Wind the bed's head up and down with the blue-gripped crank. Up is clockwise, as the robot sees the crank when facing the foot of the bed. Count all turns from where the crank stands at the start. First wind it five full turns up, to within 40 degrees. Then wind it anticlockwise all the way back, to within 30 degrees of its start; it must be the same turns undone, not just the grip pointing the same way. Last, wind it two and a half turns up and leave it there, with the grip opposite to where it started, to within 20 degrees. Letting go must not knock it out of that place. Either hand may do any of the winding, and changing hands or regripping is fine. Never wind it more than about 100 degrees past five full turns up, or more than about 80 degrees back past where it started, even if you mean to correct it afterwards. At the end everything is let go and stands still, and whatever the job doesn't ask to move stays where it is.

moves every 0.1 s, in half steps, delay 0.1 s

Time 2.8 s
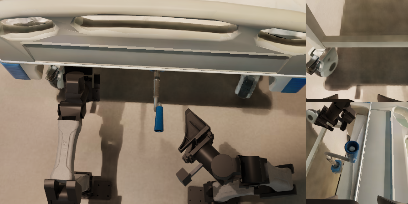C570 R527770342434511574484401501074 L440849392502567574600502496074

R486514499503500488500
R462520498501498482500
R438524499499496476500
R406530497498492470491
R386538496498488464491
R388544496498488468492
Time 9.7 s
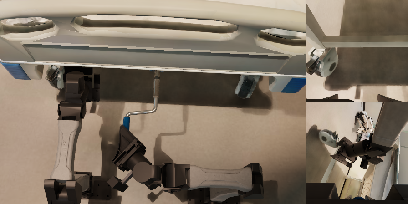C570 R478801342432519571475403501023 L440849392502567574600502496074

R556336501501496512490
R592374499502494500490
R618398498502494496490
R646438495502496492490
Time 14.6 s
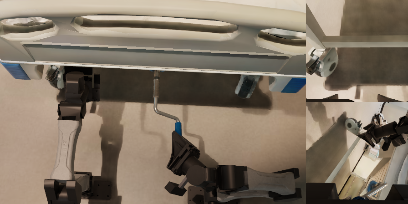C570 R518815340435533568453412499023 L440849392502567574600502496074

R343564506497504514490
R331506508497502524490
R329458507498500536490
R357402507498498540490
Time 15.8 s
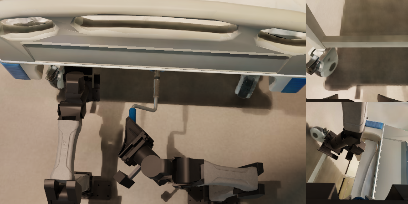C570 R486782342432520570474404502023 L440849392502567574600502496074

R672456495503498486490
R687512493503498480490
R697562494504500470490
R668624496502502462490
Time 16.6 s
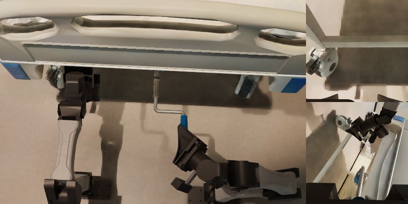C570 R523798340433531568457410499023 L440849392502567574600502496074

R434672505499506480490
R394632507498506494490
R364598505498504506490
R343546506497502514490
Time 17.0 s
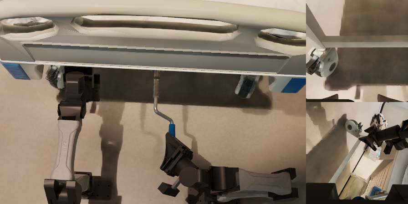C570 R512819340435533569454411499023 L440849392502567574600502496074

R327502507497502526490
R337442508498500536490
R355396507500500542490
R394358507500498540490
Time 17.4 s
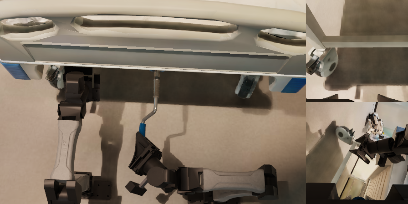C570 R488818341434526571464407500023 L440849392502567574600502496074

R424334504500498536490
R474322503501496528490
R510322503501496520490
R556350501502494506490
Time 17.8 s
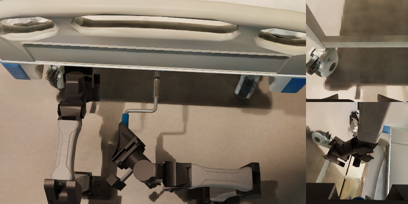C570 R479794342432516572479402502023 L440849392502567574600502496074

R584368498502494498490
R610404498502494492490
R634428497503496490490
R632466497503498490490
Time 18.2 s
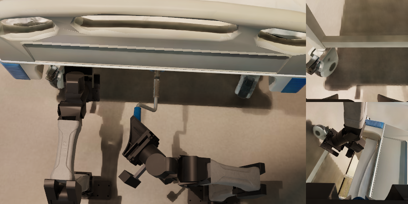C570 R489780342432523569470405502023 L440849392502567574600502496074

R632494497503498486490
R604504497505500488490
R568510499503500488490
R538508500503502490490
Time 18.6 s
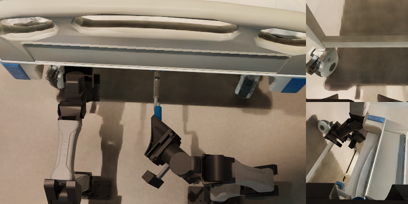C570 R504777341431525568467405502023 L440849392502567574600502496074

R524506501502502492490
R522506501502502492490
R524506503502502492490
R524506501502502492490
R522506501502502492490
R480498503504502502490
R438490505503502510490
R392514507504502502490
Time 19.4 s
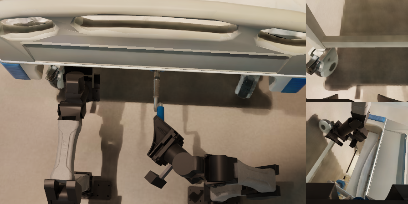C570 R504777341431525568467406502023 L440849392502567574600502496074

R351538507502502492490
R343586506503500476490
R350632504502500458490
R394668503503500450490
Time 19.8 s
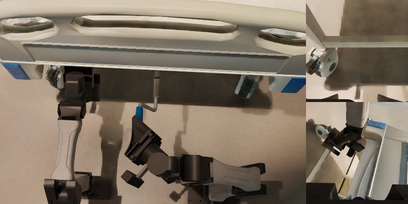C570 R486783342433527569465406502023 L440849392502567574600502496074

R436682501503498450490
R488672497502498464490
R522662497501498474490
R562634495501496490490
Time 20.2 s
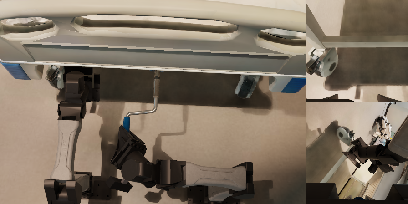C570 R479808342440540569446416502023 L440849392502567574600502496074

R594616495500498498490
R630574495502498508490
R655536494501500518490
R662478496500502530490
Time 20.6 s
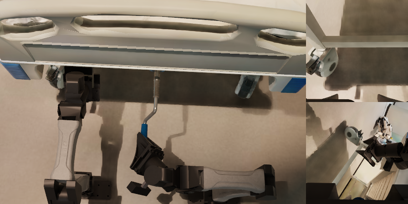C570 R495822341437537568450414500023 L440849392502567574600502496074

R666432498500504540490
R644382501500506548490
R622348502499508556490
R576328504499508550490
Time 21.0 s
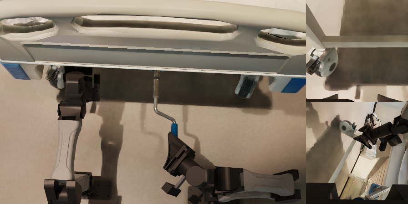C570 R519813340431524568466406499023 L440849392502567574600502496074

R542324506500508544490
R494348508499506526490
R466356508499504518490
R422382506500502508490
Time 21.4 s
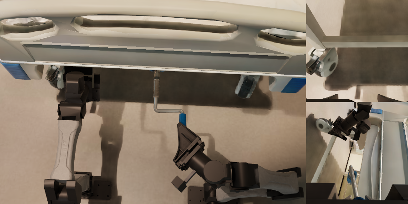C570 R520788340429513569483401500023 L440849392502567574600502496074

R396406507502502500490
R371454508503502488490
R353496507503500476490
R353550507502498462490
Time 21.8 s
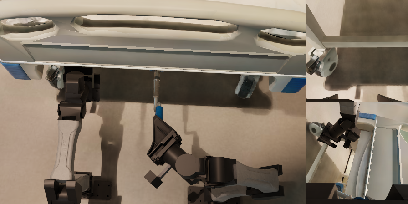C570 R501777341430517569479402502023 L440849392502567574600502496074

R356590505502498452490
R382632502503498448490
R404660501503496446490
R448674499502496452490
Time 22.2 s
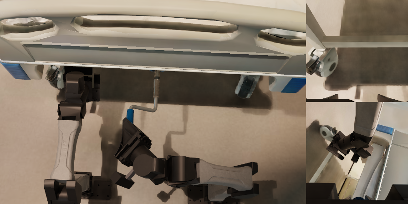C570 R481789342435530570460408503023 L440849392502567574600502496074

R480684497502496456490
R528668495502496470490
R562646495501496484490
R600608495502496498490
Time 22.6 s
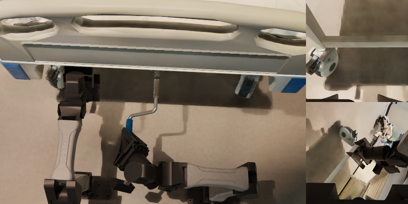C570 R482813342440540570446416502023 L440849392502567574600502496074

R628578494502496508490
R653526494501498518490
R666480494501500528490
R656424498500504538490
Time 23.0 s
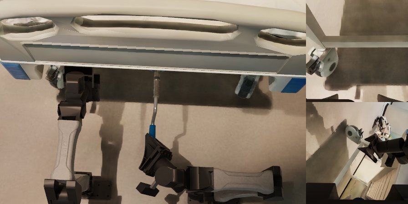C570 R502823341436535568452412500023 L440849392502567574600502496074

R648382501501506550490
R610346504499508552490
R582324504499508552490
R534324506500508542490
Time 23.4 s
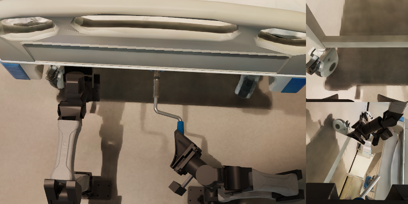C570 R522805340429519568474404499023 L440849392502567574600502496074

R498342508501506528490
R456366508501504514490
R426376506501502510490
R392414507502502498490
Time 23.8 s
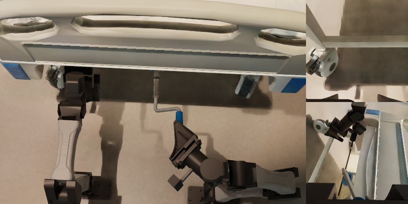C570 R517784341429513569483401501023 L440849392502567574600502496074

R369448507503502488490
R355502507503500474490
R347548506502498460490
R364596503502498452490
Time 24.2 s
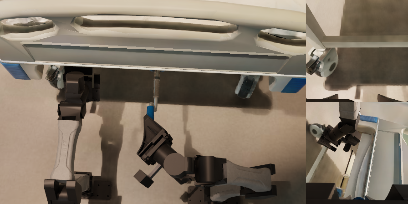C570 R494778342431520569475403503023 L440849392502567574600502496074

R376632504503498446490
R414660502503496448490
R440680499503496450490
R488682497502496460490
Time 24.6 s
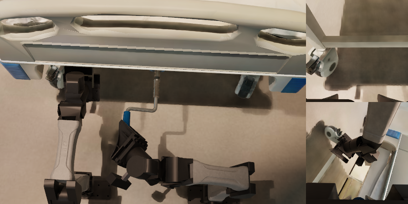C570 R479795342437534569455411503023 L440849392502567574600502496074

R526668495502496470490
R560628495502496496490
R584598494501496510490
R590562497503496526490
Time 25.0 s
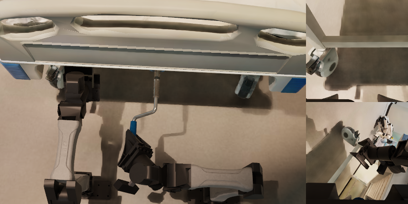C570 R485817342439538570448414502023 L440849392502567574600502496074

R588530496502498536490
R554510499501500528490
R526500499501502516490
R506498500500502508490
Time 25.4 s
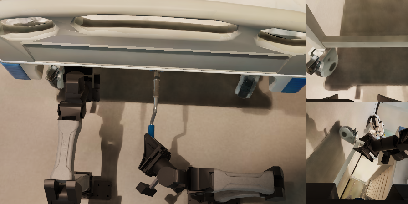C570 R498823341433529568460408500023 L440849392502567574600502496074

R502498500500502508490
R502498502500504508490
R502498502500504508490
R502498502500504508490
R504498502500504508490
R532500502500504500490
R562502501498504492490
R608474499500504500490
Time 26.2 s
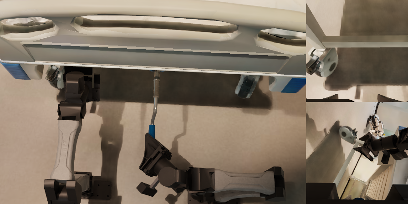C570 R499823341433529568460408500023 L440849392502567574600502496074

R642446499499504512490
R648398501500506530490
R636358501500506544490
R594330503500508548490
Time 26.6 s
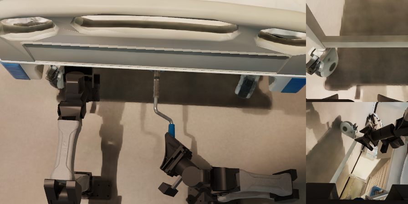C570 R517816340431526568464407499023 L440849392502567574600502496074

R556318505500506548490
R506338506500506532490
R476356507501504520490
R432378507499502510490
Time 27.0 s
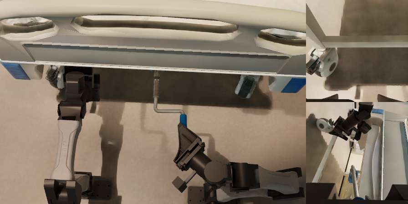C570 R521790340429512569483401500023 L440849392502567574600502496074

R406394507502500504490
R377438508503500490490
R359476507503500480490
R351534507502500466490
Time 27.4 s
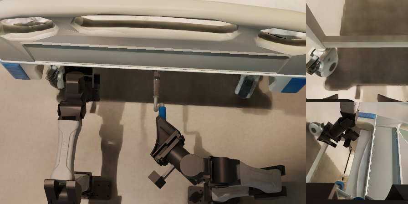C570 R503777341430516569480402502023 L440849392502567574600502496074

R352574505502498454490
R374618504503498450490
R394650503503496446490
R434670501502496452490
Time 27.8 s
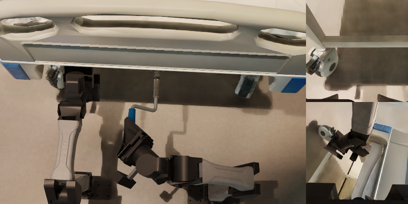C570 R482787342434529569462407503023 L440849392502567574600502496074

R464682498502496454490
R512674497502496464490
R546654496503496478490
R584620494502496494490
